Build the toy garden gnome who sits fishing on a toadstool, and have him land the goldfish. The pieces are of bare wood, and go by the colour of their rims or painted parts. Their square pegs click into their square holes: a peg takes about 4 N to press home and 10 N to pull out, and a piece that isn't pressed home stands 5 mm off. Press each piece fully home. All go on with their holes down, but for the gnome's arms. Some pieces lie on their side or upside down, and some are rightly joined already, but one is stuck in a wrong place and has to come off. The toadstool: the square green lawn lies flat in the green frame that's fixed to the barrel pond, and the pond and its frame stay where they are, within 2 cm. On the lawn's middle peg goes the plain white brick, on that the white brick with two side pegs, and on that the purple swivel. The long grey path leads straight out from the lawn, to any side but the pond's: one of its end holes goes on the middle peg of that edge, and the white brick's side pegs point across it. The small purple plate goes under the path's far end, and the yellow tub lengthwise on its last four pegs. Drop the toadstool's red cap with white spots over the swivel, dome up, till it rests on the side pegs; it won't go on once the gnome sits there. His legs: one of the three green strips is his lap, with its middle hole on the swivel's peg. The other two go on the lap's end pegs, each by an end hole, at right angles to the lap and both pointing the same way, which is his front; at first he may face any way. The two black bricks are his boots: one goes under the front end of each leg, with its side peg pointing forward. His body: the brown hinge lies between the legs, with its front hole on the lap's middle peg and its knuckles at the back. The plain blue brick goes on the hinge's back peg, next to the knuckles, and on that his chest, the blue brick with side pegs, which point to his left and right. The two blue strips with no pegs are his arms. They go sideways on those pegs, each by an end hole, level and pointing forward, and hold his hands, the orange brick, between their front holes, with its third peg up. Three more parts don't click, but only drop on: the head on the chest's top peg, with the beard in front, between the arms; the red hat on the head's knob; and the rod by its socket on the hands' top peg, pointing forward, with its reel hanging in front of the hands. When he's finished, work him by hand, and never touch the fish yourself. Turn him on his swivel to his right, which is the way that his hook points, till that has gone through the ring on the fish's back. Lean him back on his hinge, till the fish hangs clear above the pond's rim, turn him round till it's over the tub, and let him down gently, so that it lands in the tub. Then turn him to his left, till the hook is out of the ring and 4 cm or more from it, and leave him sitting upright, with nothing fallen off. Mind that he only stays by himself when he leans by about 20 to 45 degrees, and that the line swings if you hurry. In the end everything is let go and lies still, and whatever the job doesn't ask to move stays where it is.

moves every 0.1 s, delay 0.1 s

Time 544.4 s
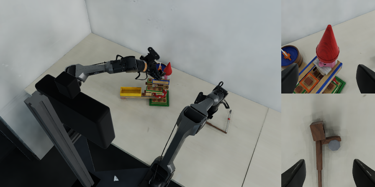C553 R592779422499599512554490584059 L524720455563563546553510416072

L507504503
L507505504
L507504505
L508504505
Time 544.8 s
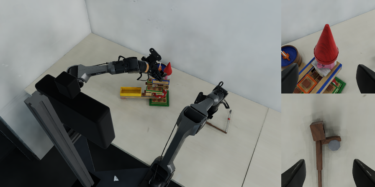C553 R592779422499599512554490584059 L526723455562563547553510416072

L507501503
L505499503
L503497502
L502497502
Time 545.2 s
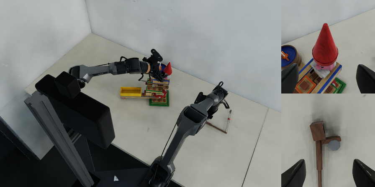C553 R592779422499599512554490584059 L527724455561564547553511416072

L502497501
L502497501
L502497501
L502498501
hold
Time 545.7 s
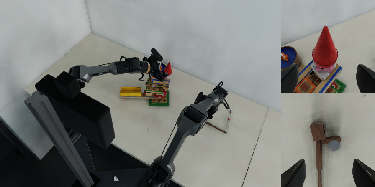C553 R592779422499599512554490584059 L527723456562563547553510416072

hold
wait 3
L504505505500499499500
L509510511500498498500
L513513514500497497500
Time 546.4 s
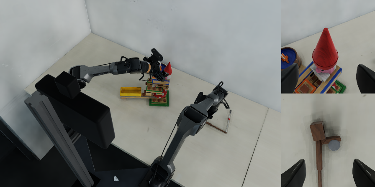C553 R592779422499599512554490584059 L528724457562562547553510416072

L513515514500497497500
L509510509500498498500
L509507507
L508505506
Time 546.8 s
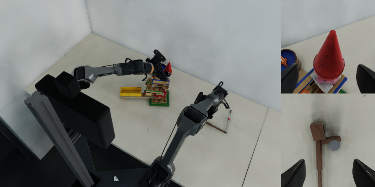C553 R592779422499599512554490584059 L532729461562561549556509418072

L507504505
L506505504
L506505503
L506505503
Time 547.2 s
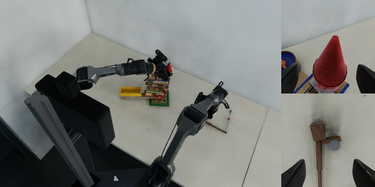C553 R592779422499599512554490584059 L534730463562560550557509418072

L506505504
L504504502
L503503501
L503502500
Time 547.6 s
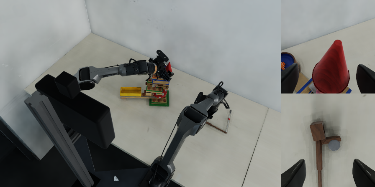C553 R592779422499599512554490584059 L536732464562560550557509418072

L502501500500501500495
L501501499500500500495
L501501498499500500490
L500501498499500500490
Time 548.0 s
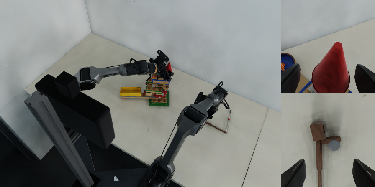C553 R592779422499599512554490584059 L536732465562560550557510418066

L500501499499500500490
L500501499499500500490
L500501498500500500490
L500500498500500500490
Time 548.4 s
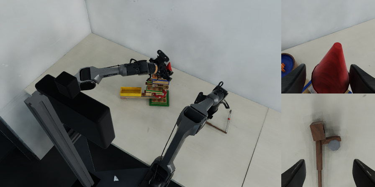C553 R592779422499599512554490584059 L537732465562560550557509418051

L499501499499500500490
L499501501500500500490
L499501500500500500495
L499501499500500500495
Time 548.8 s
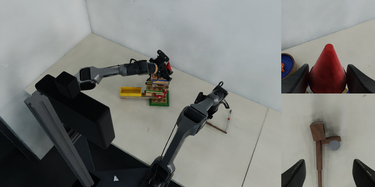C553 R592779422499599512554490584059 L537732465563560550557509418046

L499501500500500500495
L499500501500500501505
L498500501
hold
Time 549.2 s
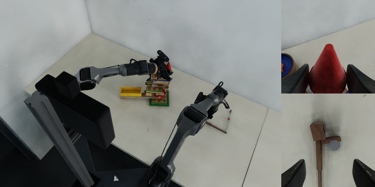C553 R592779422499599512554490584059 L537732465563560550557509418046

L499501500498502499500
L500501500496504498500
L500502500494508497500
L501502500493511497500
L501503500496513498500
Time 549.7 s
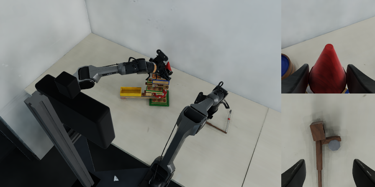C553 R592779422499599512554490584059 L537733464566561544552504415046

L501503500498514499500
L501501499500515499500
L501502499501515499500
L500504499501514500500
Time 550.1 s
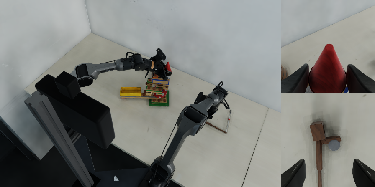C553 R592779422499599512554490584059 L537734464573561531538501408046

L500506500501513501500
L500506500500511501500
L500507500500509501500
L500507500499505502500
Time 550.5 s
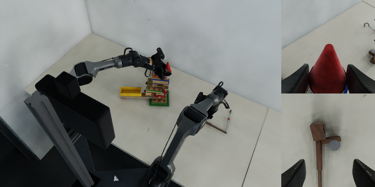C553 R592779422499599512554490584059 L537734464577560521525501403046

L500506500
L500506501
L500506501
L500507501
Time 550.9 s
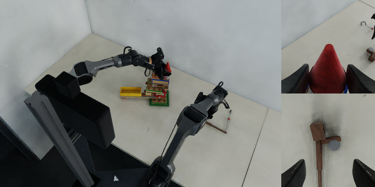C553 R592779422499599512554490584059 L537734464577561518522501402046

L500506501
L500505501
L499505501
L499505500
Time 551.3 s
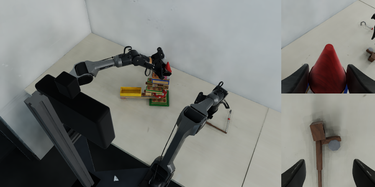C553 R592779422499599512554490584059 L537734464577561518522501402046

L499505500
L499504500
L499504500
L499504500
L500504500
L500504500
L499503500
L500503500
L500503500
L500503500
L500503500
L500503500
L500502500
L500502500
L500502500
L500502500
L500502500
L500502500
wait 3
L500502500500500500519
L500501500500500500519
L500498500501500499512
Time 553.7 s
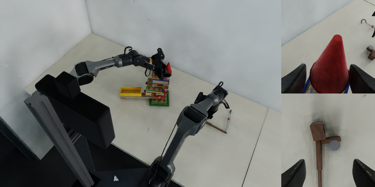C553 R592779422499599512554490584059 L536738464575564517522500402057

L502480500503500495500
L503471500503500492500
L503474501503500493500
L504479501503500494500
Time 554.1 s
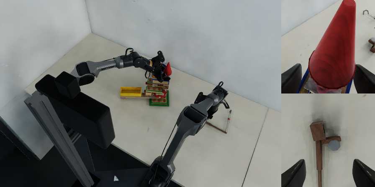C553 R592779422499599512554490584059 L536740464574566516522500402064

R501492499 L494480498501500496500
R502483498 L484481496
R502487499 L473479494
R501494499 L467480492
